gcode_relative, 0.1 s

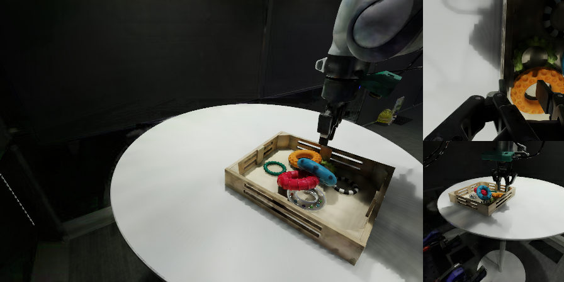R 563 42 83, -1 1 -100, -26 97 1, 40. Camera 287 553 369, 77 -41 -49, -49 -87 -4

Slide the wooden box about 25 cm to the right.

G91 G1 X-0.7 Y-2.2 Z-1.4 A0.0 B0.0 C0.0 S39.8
